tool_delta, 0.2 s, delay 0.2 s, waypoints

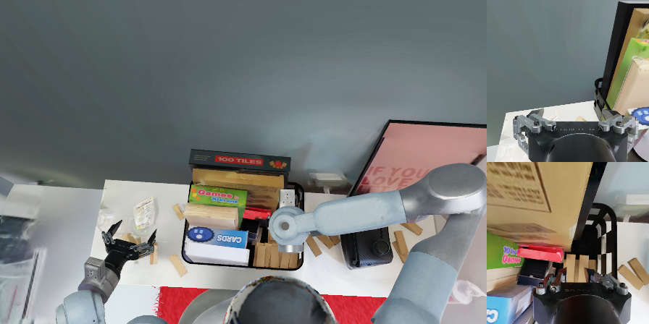R 111 1150 262, 1 97 25, 100 -1 -2, 32. L -298 1064 236, 22 56 80, 97 -1 -26, 104. Camera 1284, 0 93 37, 100 0 0

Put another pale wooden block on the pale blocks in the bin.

R476574452507497471509
